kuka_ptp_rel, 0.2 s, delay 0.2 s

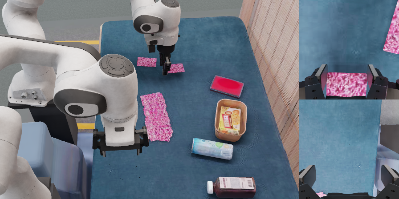R joints -1 -40 1 -154 -1 112 45, 325 -258 304, -3 -3 -100, -100 0 3, 85. L joints 24 22 -16 -132 9 150 131, 509 304 50, -4 -3 -100, -8 100 -3, 52. Camera 363 -760 1142, 5 63 -77, 100 -8 0

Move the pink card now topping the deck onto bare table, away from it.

L: PTP_REL {A1 -0.16, A2 0.64, A3 0.18, A4 0.19, A5 0.31, A6 0.43, A7 -0.25}
L: GRIP(48.9)
